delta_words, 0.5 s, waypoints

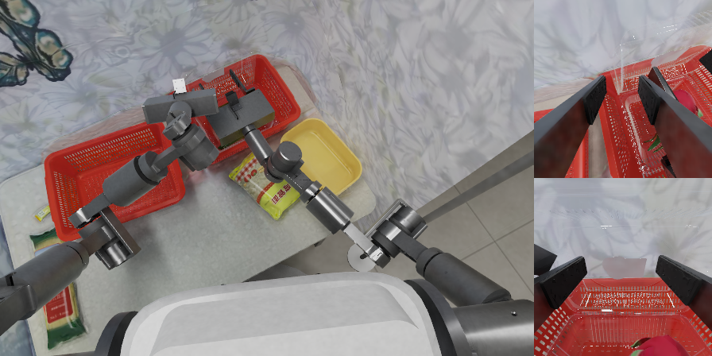R -138 825 601, -51 0 86, 86 0 51, 87. L -221 808 548, -16 70 70, 98 3 20, 39. Camera 997, 0 93 36, 100 0 0

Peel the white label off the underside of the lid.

R right 6 down 2 away 2 tipaway 0 close 5 L left 10 away 25 ccw 1 tipleft 1 close 23
